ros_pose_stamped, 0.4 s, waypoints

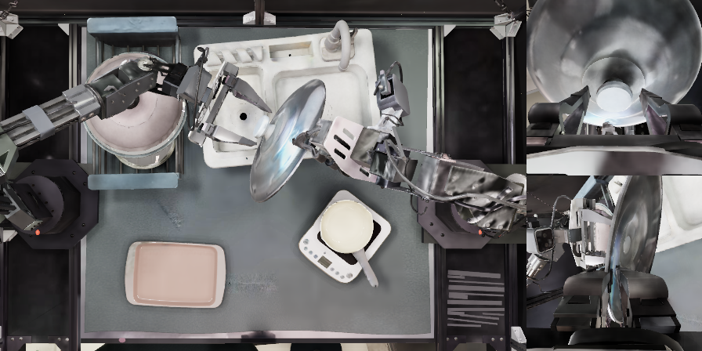R 110 -65 336, 30 64 -71, -30 -64 -71, 2. L 147 0 262, -42 -91 -4, 91 -42 -8, 55. Camera 48 -4 959, 2 -1 -100, 0 -100 1
right_pose: {position: {x: 0.1104, y: -0.0651, z: 0.3357}, orientation: {x: -0.901, y: 0.202, z: -0.080, w: 0.374}}
right_gripper: {position: 0.0022}
left_pose: {position: {x: 0.1466, y: -0.0004, z: 0.2623}, orientation: {x: 0.593, y: 0.410, z: -0.598, w: 0.351}}
left_gripper: {position: 0.0549}

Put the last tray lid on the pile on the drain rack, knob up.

right_pose: {position: {x: 0.1106, y: -0.0653, z: 0.3355}, orientation: {x: -0.901, y: 0.202, z: -0.081, w: 0.375}}
right_gripper: {position: 0.0000}
left_pose: {position: {x: 0.1466, y: -0.0064, z: 0.2563}, orientation: {x: 0.592, y: 0.414, z: -0.597, w: 0.349}}
left_gripper: {position: 0.0552}
